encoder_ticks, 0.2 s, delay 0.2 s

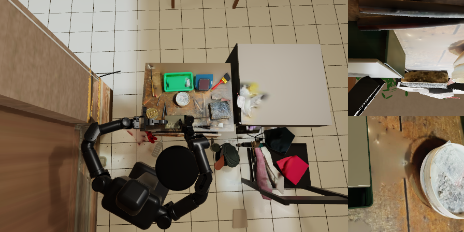R joints 71 -149 -68 -76 -129 39 -12, 626 -59 57, 45 44 -78, 45 -86 -22, 32. L joints 87 127 65 -94 167 18 -15, 556 57 47, 46 -86 -21, 10 -18 98, 27. Camera 393 -97 1499, 16 8 -98, 44 -90 0
2854,354,1272,1184,575,2496,1911,32,3034,3492,2782,979,3952,2254,1875,27

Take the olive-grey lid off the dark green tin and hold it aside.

2839,355,1265,1188,562,2514,1905,30,3040,3495,2783,996,3945,2270,1857,15
